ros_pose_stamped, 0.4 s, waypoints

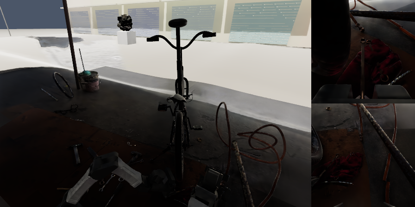R 329 -314 294, 72 -3 -70, -3 -100 1, 73. L 425 -99 76, 68 -57 -46, -64 -77 0, 6. Camera -185 -366 1010, 75 49 -45, 55 -84 0
right_pose: {position: {x: 0.3288, y: -0.3144, z: 0.2938}, orientation: {x: 0.921, y: -0.014, z: 0.389, w: 0.012}}
right_gripper: {position: 0.0733}
left_pose: {position: {x: 0.4251, y: -0.0990, z: 0.0760}, orientation: {x: 0.804, y: -0.293, z: 0.487, w: 0.177}}
left_gripper: {position: 0.0060}

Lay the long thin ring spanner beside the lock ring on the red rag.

right_pose: {position: {x: 0.3287, y: -0.3143, z: 0.2935}, orientation: {x: 0.921, y: -0.014, z: 0.388, w: 0.012}}
left_pose: {position: {x: 0.4294, y: -0.1050, z: 0.0502}, orientation: {x: 0.803, y: -0.312, z: 0.475, w: 0.181}}
left_gripper: {position: 0.0000}
